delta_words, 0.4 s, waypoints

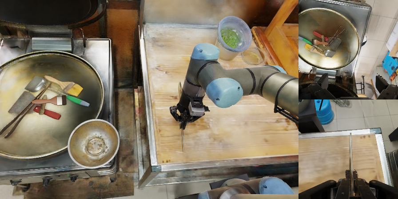R 211 681 277, 0 94 -34, -100 0 0, 7. L -530 337 182, -12 87 48, -97 0 -24, 87. Camera 830, 10 87 49, 99 -12 0

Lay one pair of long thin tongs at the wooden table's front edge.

R right 51 down 42 near 4 ccw 5 close 6 L open 1
